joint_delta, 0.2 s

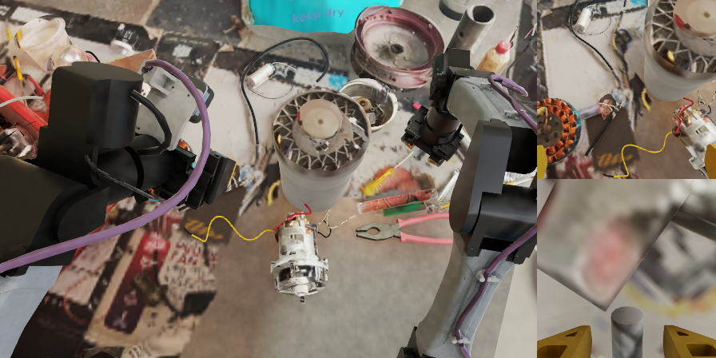R joints -13 124 91 -50 3 32, 424 -333 14, 11 -8 -99, -70 -71 -2, 35. L joints -25 69 85 -61 6 6, 275 83 319, 60 -39 -70, -55 -84 0, 84. Camera -5 -9 784, 44 -1 -90, -5 -100 -2

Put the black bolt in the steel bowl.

R500505499498500500499
